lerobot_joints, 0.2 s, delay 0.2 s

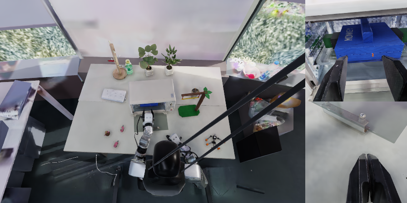R joints 0 -24 19 -45 12 48 16, 235 -28 36, 64 64 -43, 70 -71 -1, 0. L joints -28 5 -8 -26 -8 49 26, 385 111 129, 98 12 -14, 11 -99 -7, 40. Camera -84 47 1137, 47 3 -88, 5 -100 -1
{"right_j1.pos": -0.2, "right_j2.pos": -23.9, "right_j3.pos": 18.8, "right_j4.pos": -44.9, "right_j5.pos": 11.7, "right_j6.pos": 48.4, "right_j7.pos": 16.5, "right_grip.pos": 0, "left_j1.pos": -27.5, "left_j2.pos": 5.1, "left_j3.pos": -8.2, "left_j4.pos": -26.1, "left_j5.pos": -8.2, "left_j6.pos": 49.1, "left_j7.pos": 26.2, "left_grip.pos": 48}

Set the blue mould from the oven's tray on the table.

{"right_j1.pos": -0.4, "right_j2.pos": -24.0, "right_j3.pos": 18.5, "right_j4.pos": -44.5, "right_j5.pos": 12.5, "right_j6.pos": 47.7, "right_j7.pos": 16.7, "right_grip.pos": 0, "left_j1.pos": -31.1, "left_j2.pos": -0.3, "left_j3.pos": -7.6, "left_j4.pos": -23.8, "left_j5.pos": -8.4, "left_j6.pos": 50.8, "left_j7.pos": 30.2, "left_grip.pos": 49}
